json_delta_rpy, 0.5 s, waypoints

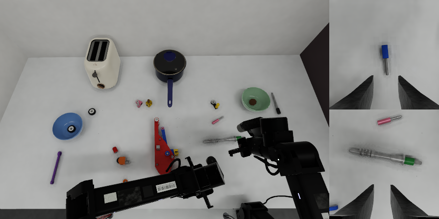R 240 -271 159, 39 12 -91, 25 -97 -2, 19. L 125 -133 68, 12 -35 -93, -94 -35 1, 25. Camera 56 -1 805, 44 1 -90, 0 -100 -1

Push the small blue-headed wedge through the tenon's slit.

{"right": {"position": {"x": 4.6, "y": -2.4, "z": 0.9}, "rotation": {"roll": -0.6, "pitch": -1.0, "yaw": -0.9}, "grip": 0.21}, "left": {"position": {"x": 2.3, "y": -1.4, "z": -19.1}, "rotation": {"roll": 2.5, "pitch": 0.9, "yaw": 3.0}, "grip": 0.27}}
